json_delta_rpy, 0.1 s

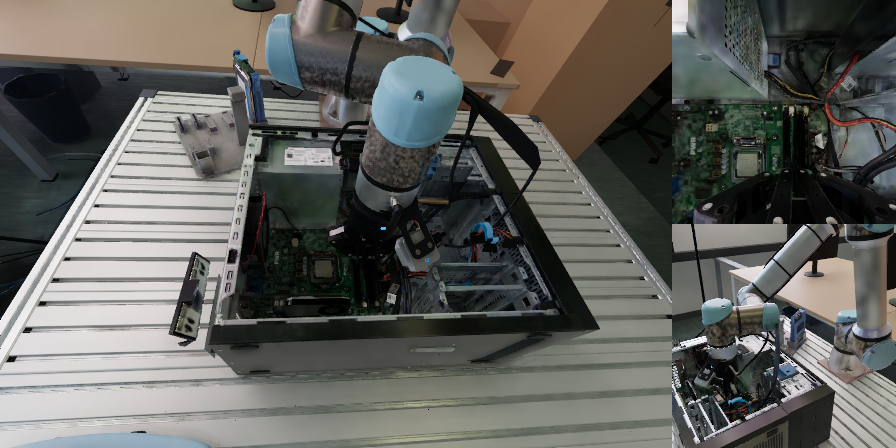R 485 -22 46, 0 0 -100, 0 100 0, 3. Camera 734 -124 485, -59 11 -80, 5 99 10

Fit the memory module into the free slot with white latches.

{"arm": {"position": {"x": 0.1, "y": -0.1, "z": -0.8}, "grip": 0.00}}
